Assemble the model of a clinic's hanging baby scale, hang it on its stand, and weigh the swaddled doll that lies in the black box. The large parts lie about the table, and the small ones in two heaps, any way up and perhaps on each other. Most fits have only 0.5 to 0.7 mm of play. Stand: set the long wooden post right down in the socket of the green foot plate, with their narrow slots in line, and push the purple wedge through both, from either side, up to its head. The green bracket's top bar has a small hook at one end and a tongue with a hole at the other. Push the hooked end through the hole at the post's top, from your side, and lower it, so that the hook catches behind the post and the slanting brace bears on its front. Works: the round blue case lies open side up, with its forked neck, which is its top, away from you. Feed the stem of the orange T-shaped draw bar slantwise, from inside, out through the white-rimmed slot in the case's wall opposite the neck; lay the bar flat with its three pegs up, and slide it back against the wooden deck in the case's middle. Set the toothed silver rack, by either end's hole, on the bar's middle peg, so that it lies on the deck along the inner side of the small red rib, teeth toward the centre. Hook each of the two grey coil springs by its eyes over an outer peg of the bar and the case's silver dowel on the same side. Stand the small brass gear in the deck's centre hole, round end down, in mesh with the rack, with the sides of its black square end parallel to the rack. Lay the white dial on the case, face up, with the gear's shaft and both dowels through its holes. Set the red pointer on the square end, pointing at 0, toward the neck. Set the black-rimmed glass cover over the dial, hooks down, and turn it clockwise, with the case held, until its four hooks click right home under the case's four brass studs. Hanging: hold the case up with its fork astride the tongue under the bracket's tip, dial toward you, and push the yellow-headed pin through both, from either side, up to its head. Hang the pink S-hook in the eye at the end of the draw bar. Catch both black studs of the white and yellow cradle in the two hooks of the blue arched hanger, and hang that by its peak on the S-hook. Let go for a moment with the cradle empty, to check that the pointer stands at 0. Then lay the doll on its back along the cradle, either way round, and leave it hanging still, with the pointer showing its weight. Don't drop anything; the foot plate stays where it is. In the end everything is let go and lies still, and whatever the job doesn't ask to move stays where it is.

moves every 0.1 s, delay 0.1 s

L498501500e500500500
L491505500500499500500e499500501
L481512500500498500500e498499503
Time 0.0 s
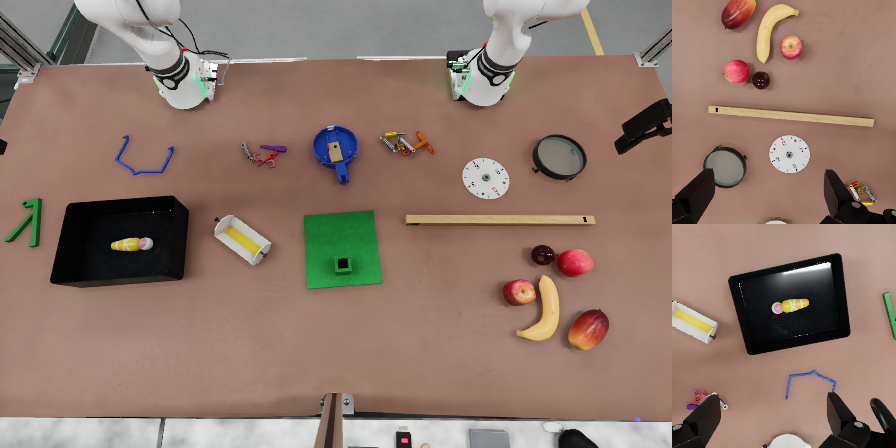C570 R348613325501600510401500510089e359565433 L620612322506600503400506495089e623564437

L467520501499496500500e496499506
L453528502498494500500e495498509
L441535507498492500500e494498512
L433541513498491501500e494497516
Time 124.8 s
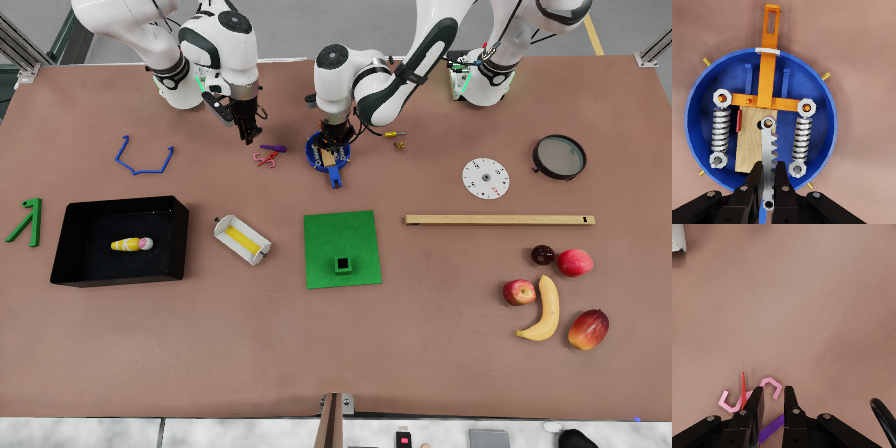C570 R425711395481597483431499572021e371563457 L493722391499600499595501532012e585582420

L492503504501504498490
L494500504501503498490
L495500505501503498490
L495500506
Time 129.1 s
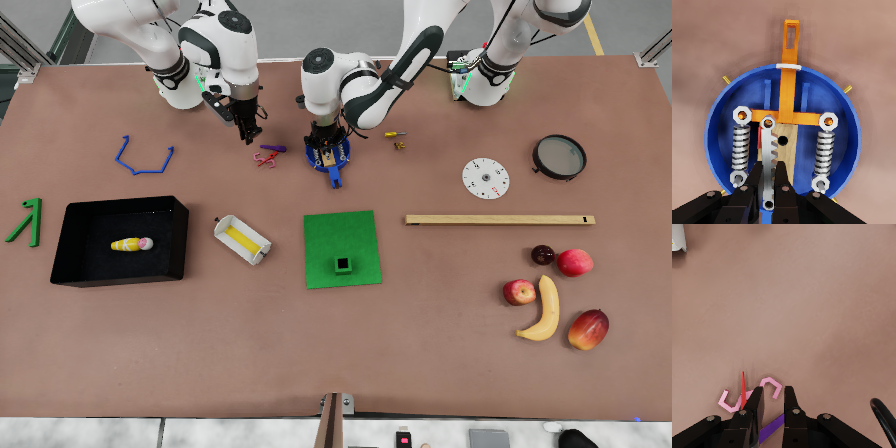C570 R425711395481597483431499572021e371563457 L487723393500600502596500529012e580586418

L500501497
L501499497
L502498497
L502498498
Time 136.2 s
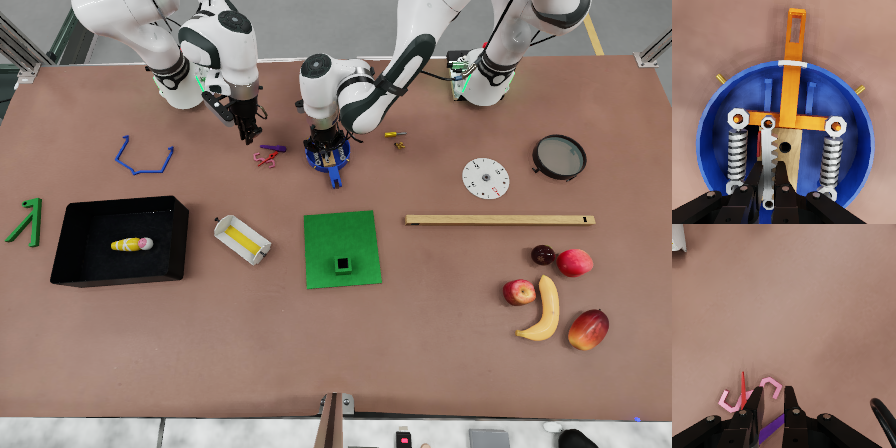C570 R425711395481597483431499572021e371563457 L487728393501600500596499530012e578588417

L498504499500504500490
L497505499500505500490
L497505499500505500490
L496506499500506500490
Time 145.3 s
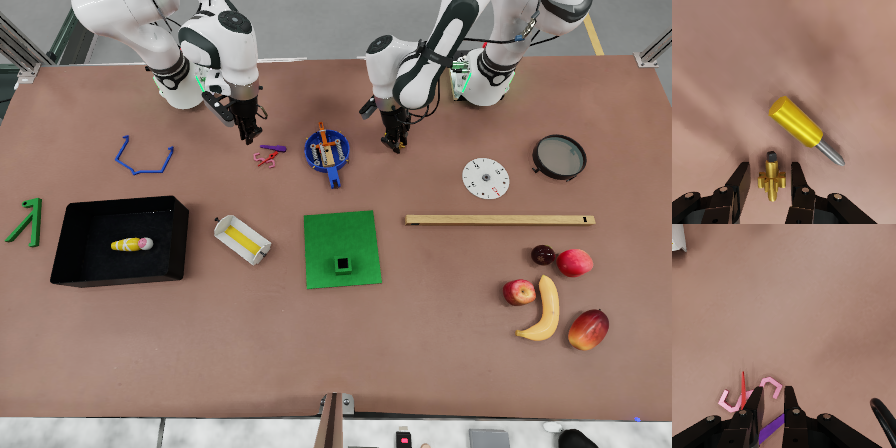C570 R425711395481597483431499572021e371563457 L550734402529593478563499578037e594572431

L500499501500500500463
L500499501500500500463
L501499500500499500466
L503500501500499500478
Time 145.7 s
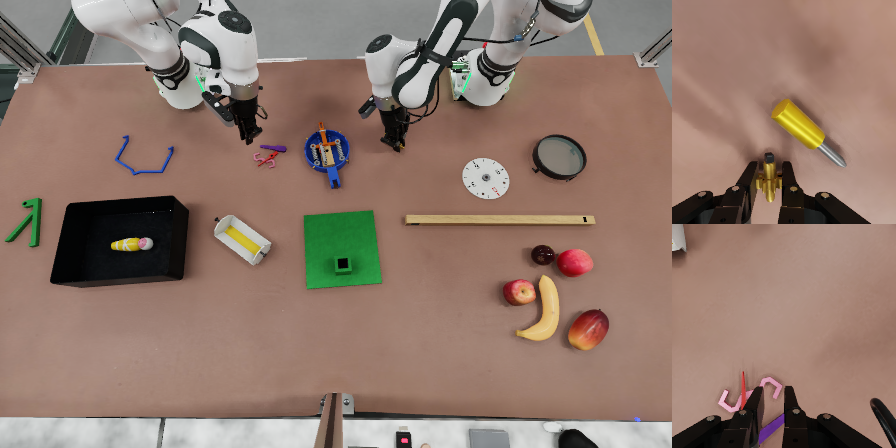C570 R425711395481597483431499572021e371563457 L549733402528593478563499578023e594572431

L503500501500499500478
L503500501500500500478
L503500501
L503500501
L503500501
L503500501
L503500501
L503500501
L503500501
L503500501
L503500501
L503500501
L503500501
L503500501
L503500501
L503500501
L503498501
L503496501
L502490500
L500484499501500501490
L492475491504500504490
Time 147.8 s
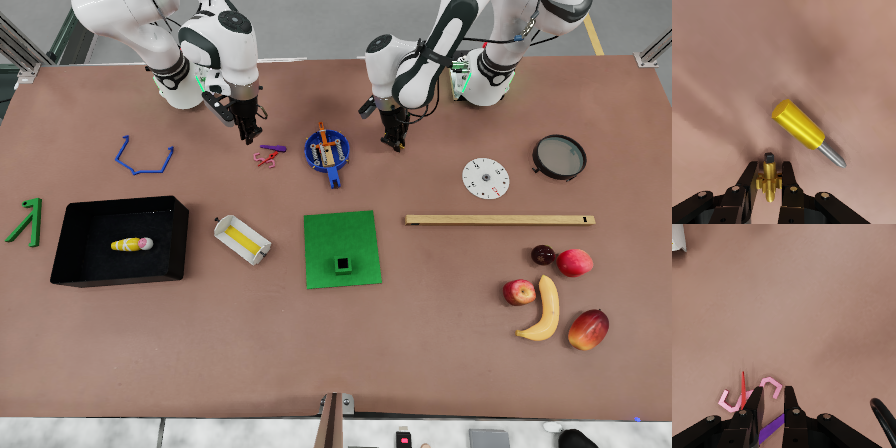C570 R425711395481597483431499572021e371563457 L549733402528593478562499578022e594572431

L483467484506500508490
L469466470509501513490
L458469459511501517490
L453484455512501518490
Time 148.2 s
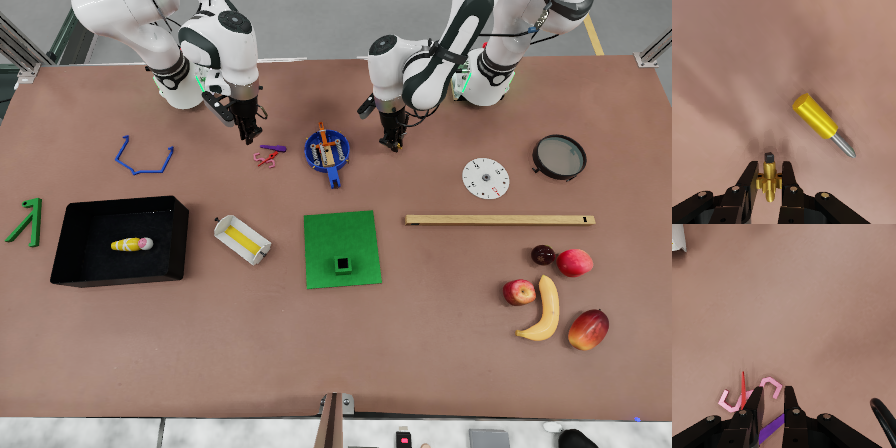C570 R425711395481597483431499572021e371563457 L545729399522597486561498579022e597570432

L451498455512501518490
L457513466511502515490
L461525476510502512490
L470527488508502508490
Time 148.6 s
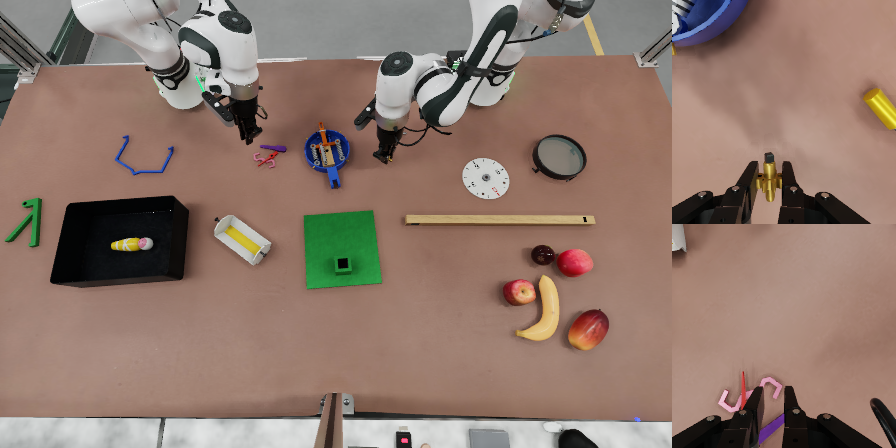C570 R425711395481597483431499572021e371563457 L535727386505600495562501579022e599571427

L476523494506501505490
L481514497504501503490
L484505496502501502490
L500500500500500500490
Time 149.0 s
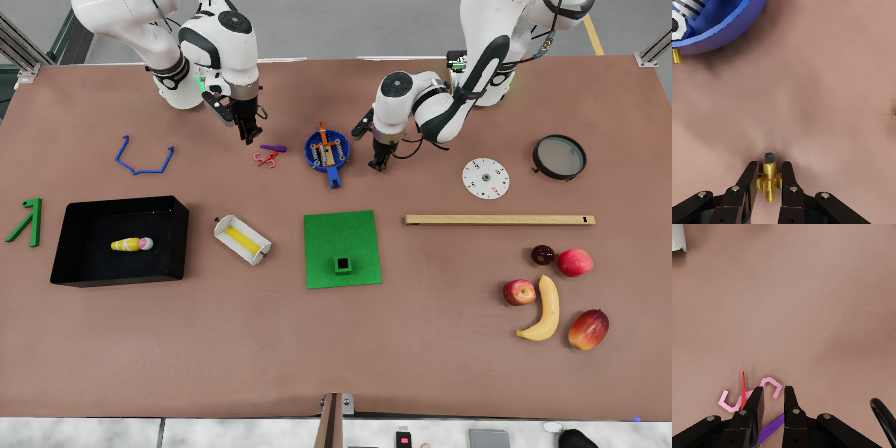C570 R425711395481597483431499572021e371563457 L532734385501600500562499579023e596576419

hold
hold
hold
R500500500500500500507 L500500500500500500514
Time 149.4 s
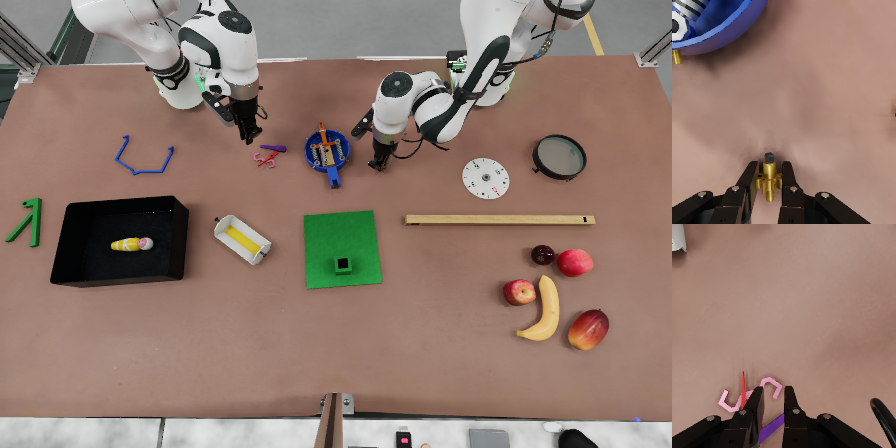C570 R425711395481597483431499572021e371563457 L532734385501600500562499579023e596576419

R500500500500500500507 L500500500500500500509
R500500500500500500507 L500500500500500500509
hold
L498499498
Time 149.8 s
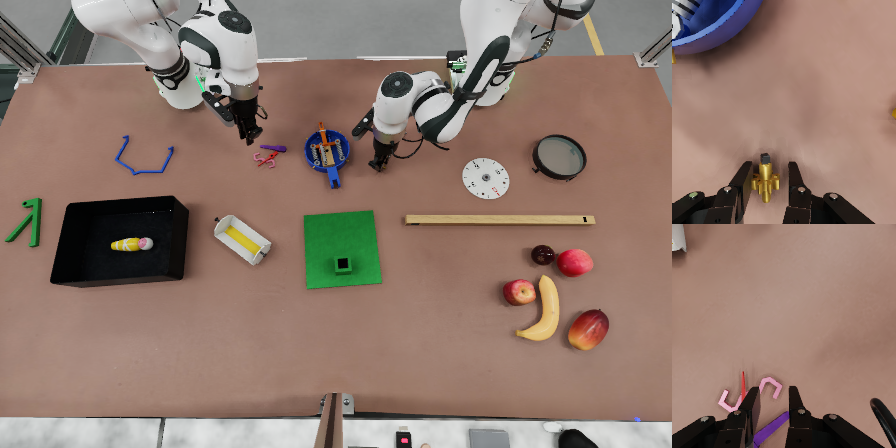C570 R425711395481597483431499572028e371563457 L533734385502600500562499579032e596576419

L498498497
L498498497
L498498497
L498498497
L498498498
L498499498
L499498498
hold
R504498499500497499500 L500495500
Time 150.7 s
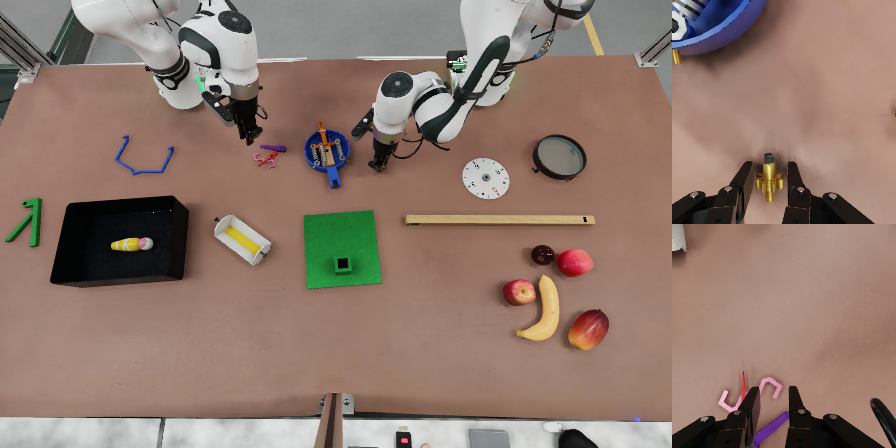C570 R425711395481597483431499572028e371563457 L532734385501600500561500579031e596576419

R508496499500493499500 L501492500
R521492497499484497500 L504482500500497499500
R532488496499476494500 L506473501500493499500
R550485493497467492500 L514463501500485499500
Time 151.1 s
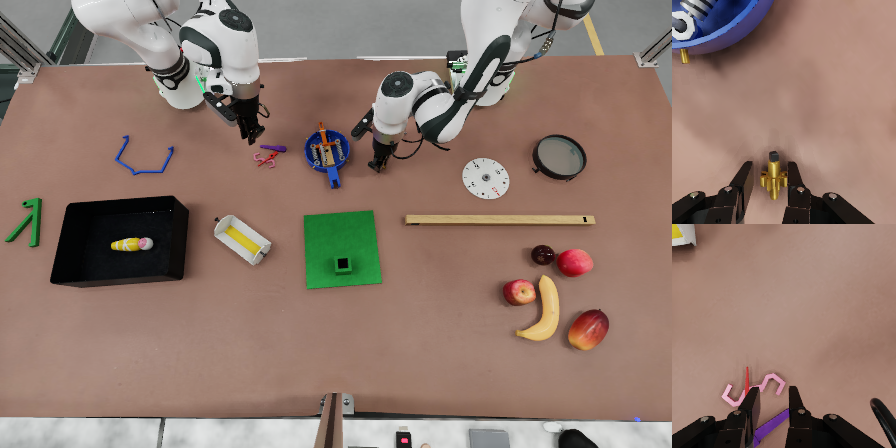C570 R428710395483597481425500567028e371563457 L532732384501600499560500580031e597576420

R562483491495460491500 L521456502500478499500
R575484490493456491500 L534456503500468499500
R584488490492454492500 L543459505500461499500
R592495491491453493500 L552465505500457499500
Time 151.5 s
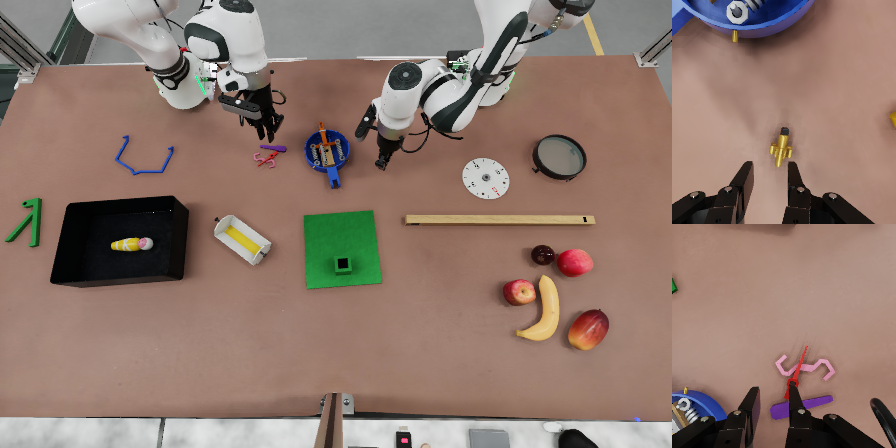C570 R445704392500596471406510533028e372563455 L535723381500600500540500592031e602571427

R599501492490453494500 L557471505500455499500
R600507491489456495500 L560476501500454499500
R576510493494470496500 L545484502500467499500
R579513494493471496500 L544486500500467500500
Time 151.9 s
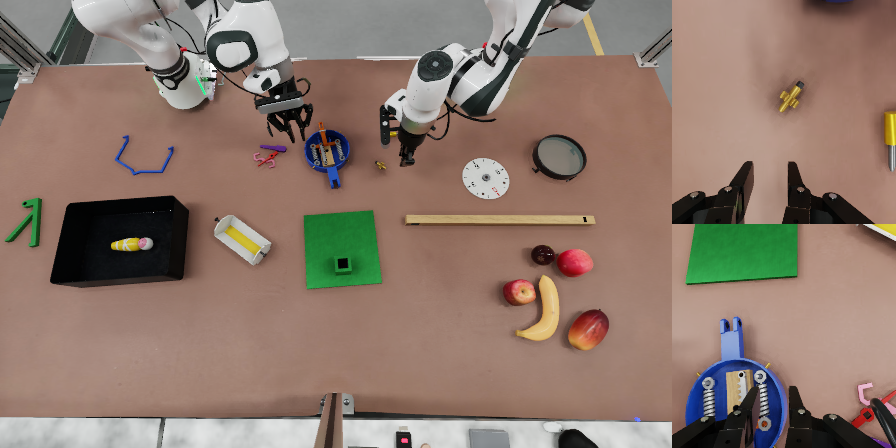C570 R470702389520591463402515485028e379566442 L549715379501600499497501600031e609565437

R582516494489467496500 L544488496500463500500
R590519495484463495500 L549489490501457500500
R588530496482463495500 L554490483501454500500
R584540496481464496500 L555492479501453501500
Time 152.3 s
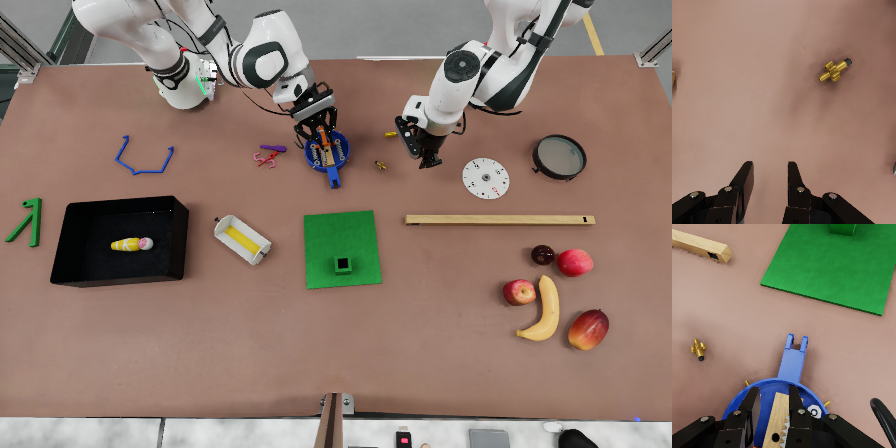C570 R491706386536584459414512450028e389573427 L561713375501600499461501592031e613564442

R570544496484470497500 L557494480500453501500
R558544497487476498500e543548468 L559497484501453501500
R542534499492484498500e531537478 L561499491501453501500
R529522500495490498500 L562500496500453501500
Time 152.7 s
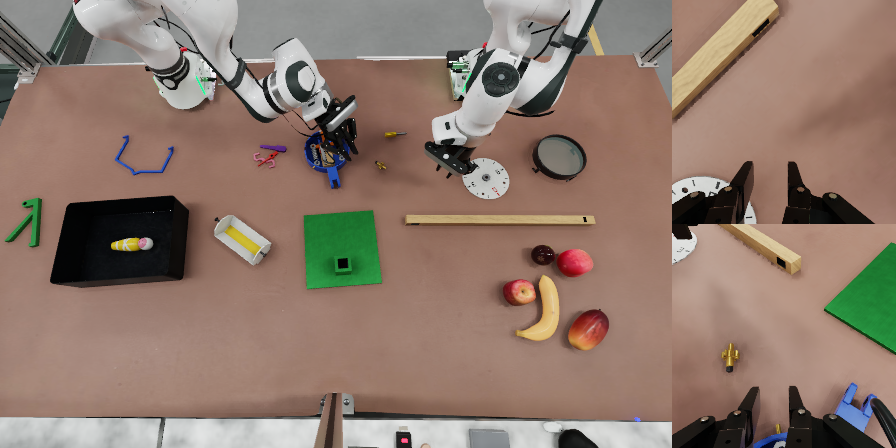C570 R509718383550575457434501425028e401586415 L579712367501600500423501563031e616563443

R519509503498495498500 L562501503500453501500
R511500505500497498500 L561502509499453501500
R507495506 L558503514499453501500
R505495506 L554504518498453502500
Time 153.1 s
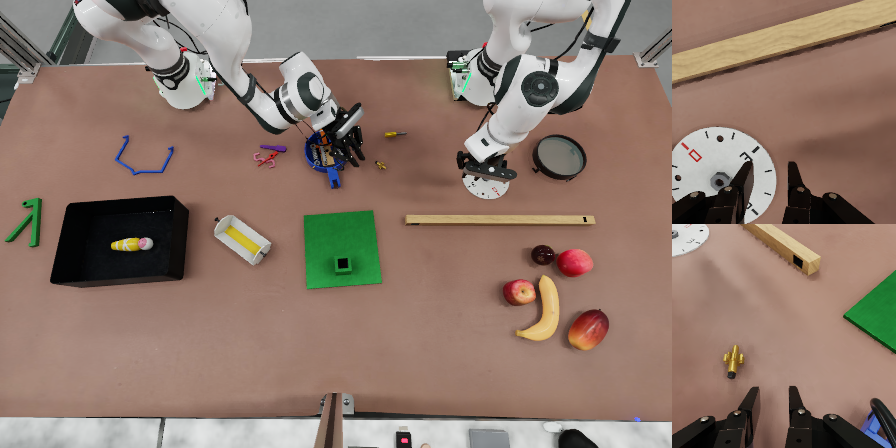C570 R514723382553574458439498421028e406592412 L598714365502600501402502521031e619563443

R504496507 L547507520498455502500
R503496508 L541509521498457502500
R503497508 L531511519499464501500
R502497506 L523511516499470501500
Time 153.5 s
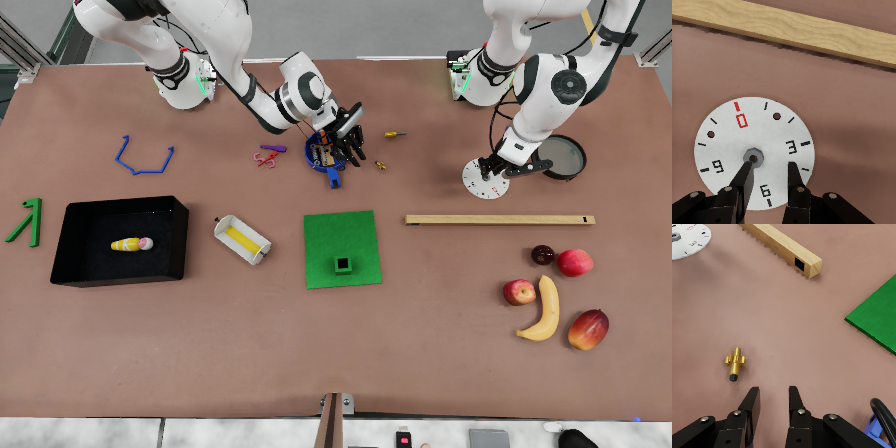C570 R515723382553573458439499421028e406592412 L613718369501600501403501476031e622563445

R501497504 L513510511499480501500
R500497501 L506509508499487501500
R499497500 L502507506499492501500
R499498500 L500506504500495501500
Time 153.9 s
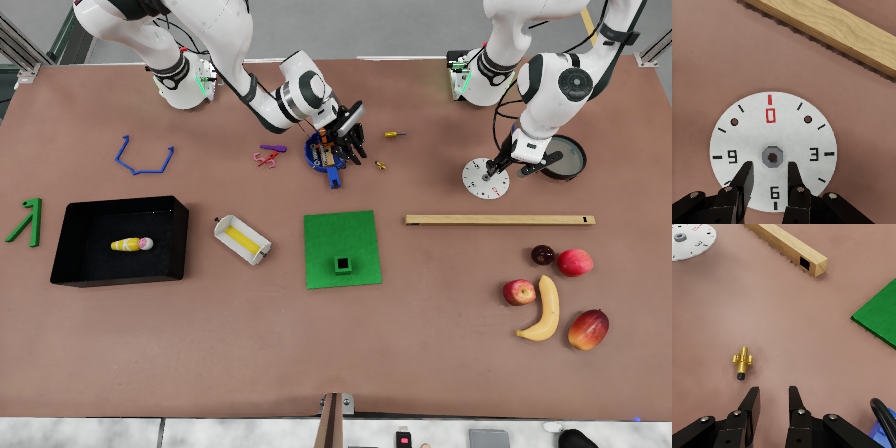C570 R516723384554573459440500420028e406592412 L618720372501600500410501457031e622563445

R499498499 L499505504500497501500
R498499500 L499505503
R498499500 L499505503
R498500500 L499505504
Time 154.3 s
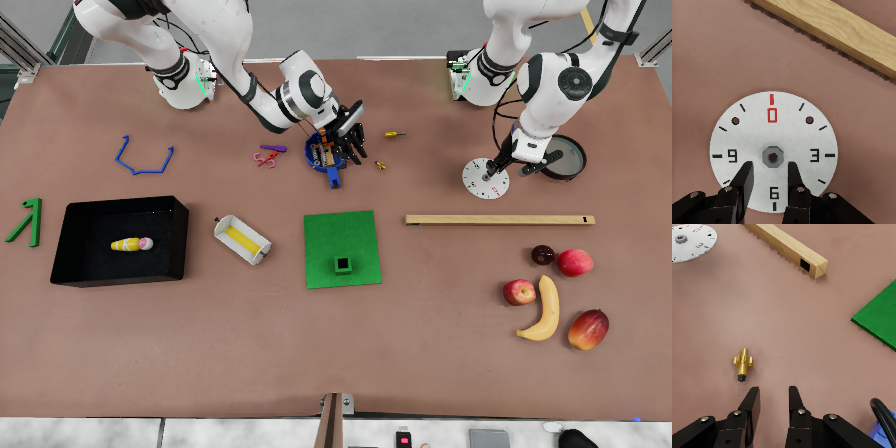C570 R516722383554573459440500420028e406592412 L618720372501600500411501455031e622563445

R498500500 L499504503
R498500500 L499503502
R498500500
R498500500
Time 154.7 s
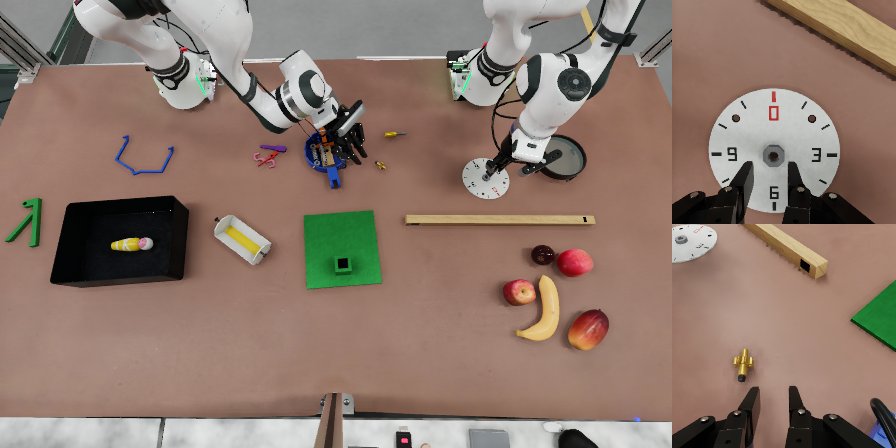C570 R516722383554573459440500420028e406592412 L618721373500600500411500454031e622563444

R498500500
R498500500
R498500500
R498500500
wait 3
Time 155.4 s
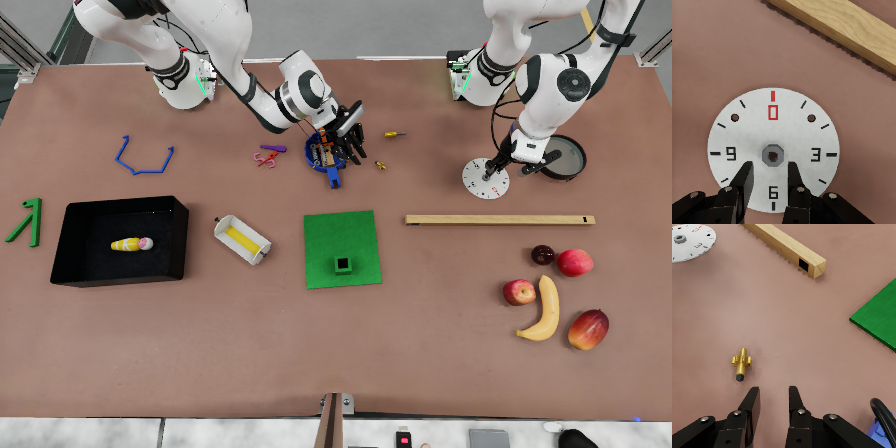C570 R515722383554573459439500420028e406592412 L617722373500600500411500454031e622563444

hold
hold
hold
hold
R505502502
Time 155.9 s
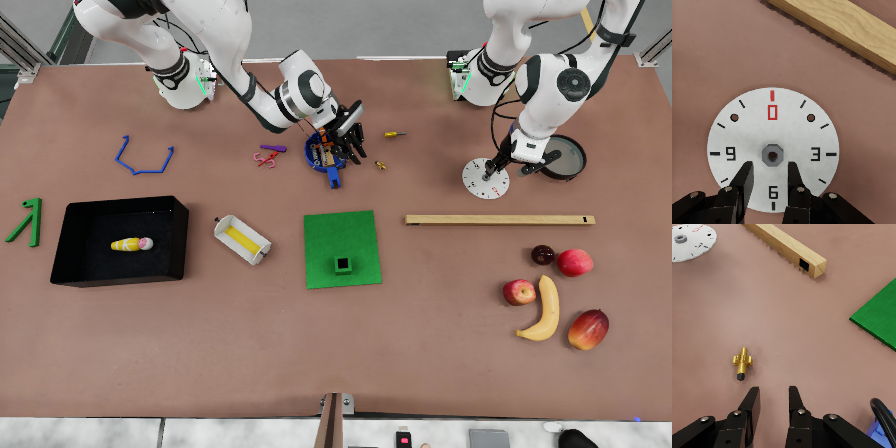C570 R515722383554573459440500420028e406592412 L617722373500600500411500454031e622563444

R509504504500501501500
R520509508
R529514511499502502500
R537520511499502503500
R541526509499501503500
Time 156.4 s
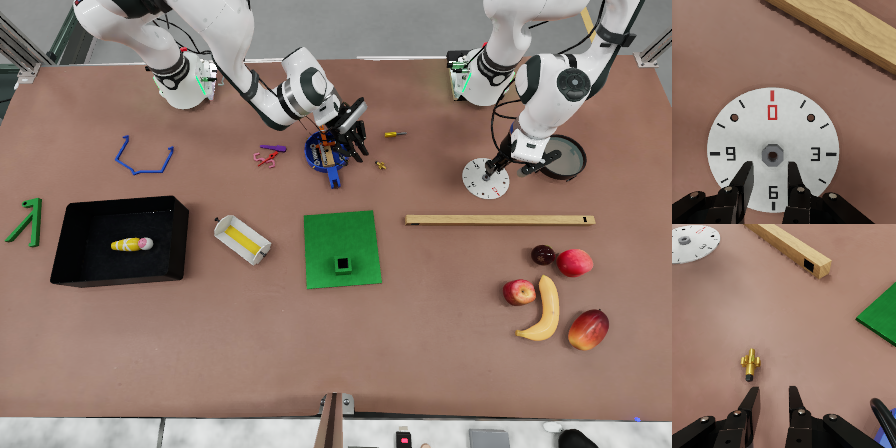C570 R518722386554573459439501421028e407592413 L617722373500600500411500454031e622563444

R537530501499501503500
R530532493
R522529488
R516525488
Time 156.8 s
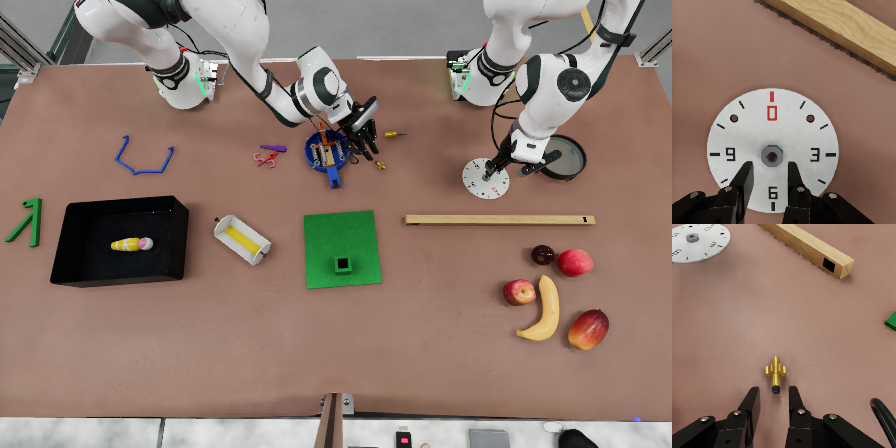C570 R526726388553573458438500421028e412597413 L617721372500600500411500454031e622563444

R513520490
R511516494
R509513496
R508512497
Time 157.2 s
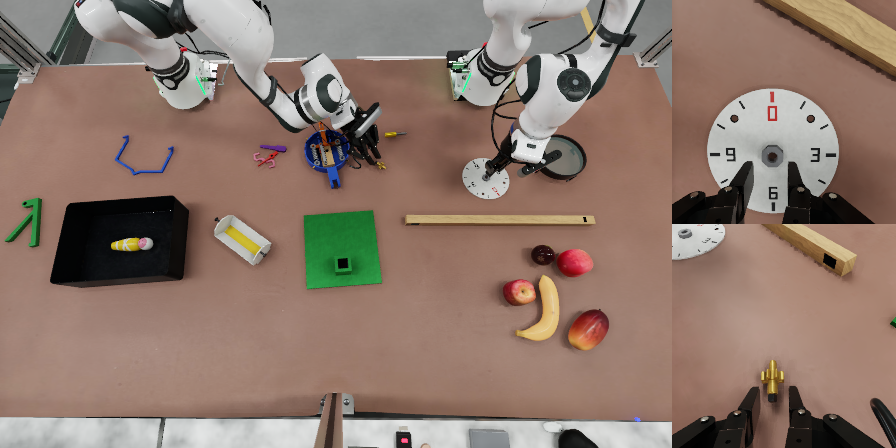C570 R528729386553573458438500422028e414601411 L617721372500600500411500454031e622563444

R508511497
R508511497
R507511498
R506509499
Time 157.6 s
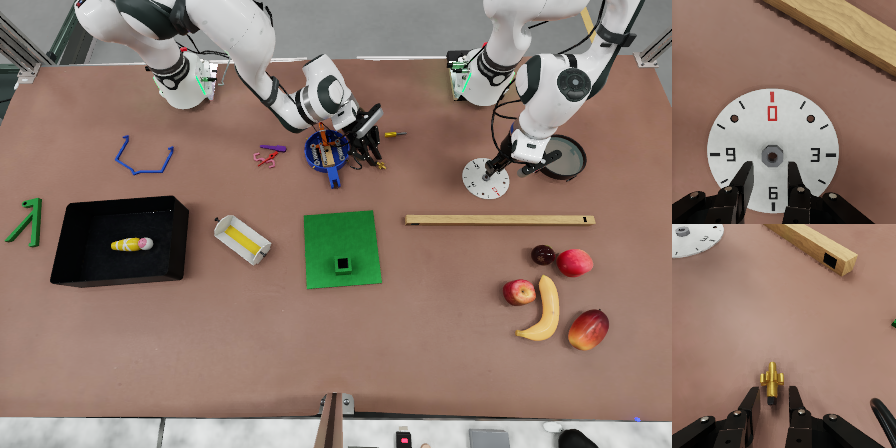C570 R529730386552574457438499422028e415602411 L617721372500600500411500454031e622563444

R503506499
R501502499
R499498499
R498498499
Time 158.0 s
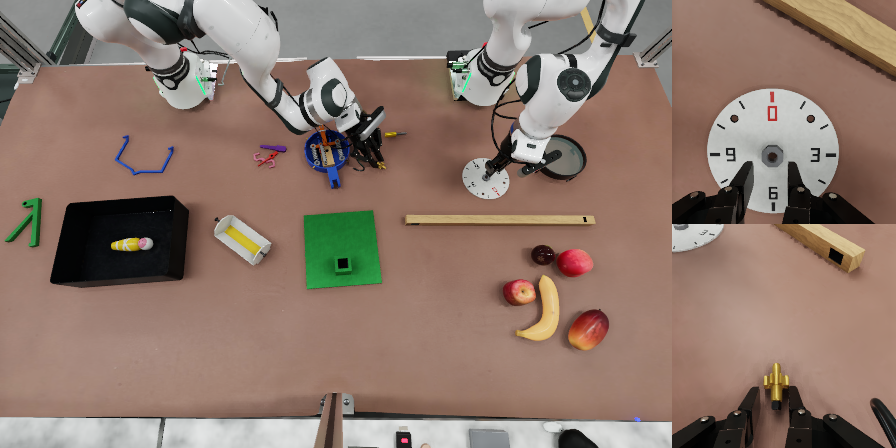C570 R530732386552574457438498422028e416604411 L617721372500600500411500454031e622563444

R498498500
R498498500501500500472
R498498500500500500472
R498498500500500500473
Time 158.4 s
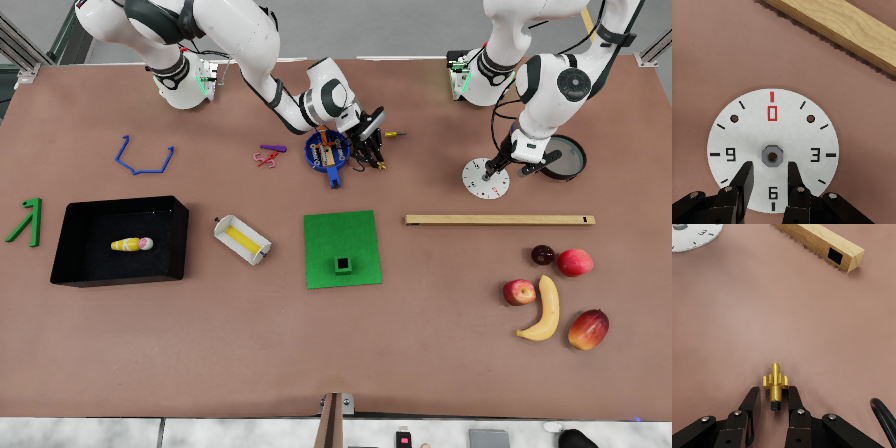C570 R530732386551574457438498422019e416604411 L617721372500600500411500454031e622563444

R498498500500499500490
R498498500500499500490
R498498500500500500490
R498498500
R498498500
R498498501
R498498501
R498498501
R498498501
R498499501
R498499501
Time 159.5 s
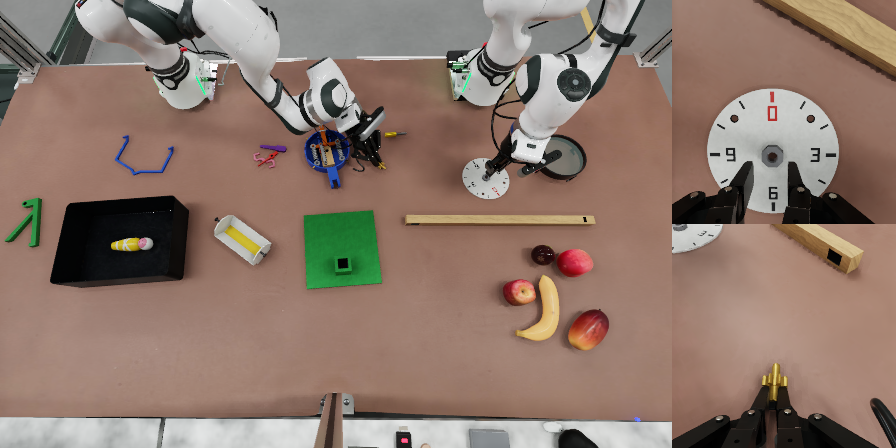C570 R530732385552574457438498422010e416604411 L617721372500600500411500454031e622563444

hold
hold
hold
hold
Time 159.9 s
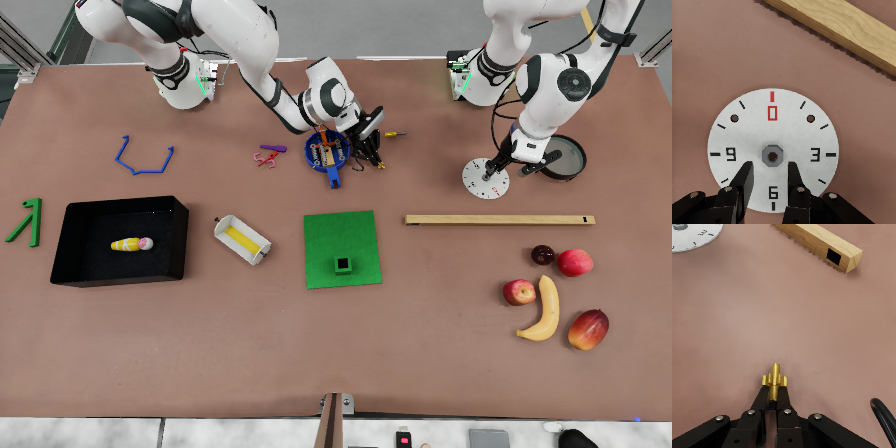C570 R530731386551574457438498422010e416603412 L617721373500600500411500454031e622563444

hold
R501497500
R501494501
R500485501499498501490
R498477501498497503490
R494468502493493509490
R490461503488489513490
